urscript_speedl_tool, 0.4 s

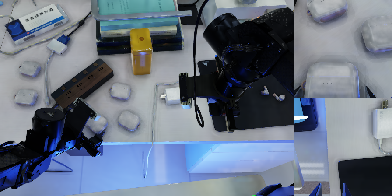R 166 515 230, -7 100 -1, -1 1 100, 24. L -137 674 236, 46 69 55, 77 0 -64, 71. Camera 688, 2 90 44, 100 -3 0

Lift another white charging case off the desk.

speedl(in_tool([0.000, 0.000, 0.000, 0.00, 0.00, 0.00]), a=5) # right
rq_move(190) # right
speedl(in_tool([0.130, -0.014, -0.050, 0.30, -0.10, -0.30]), a=5) # left
rq_move(45) # left
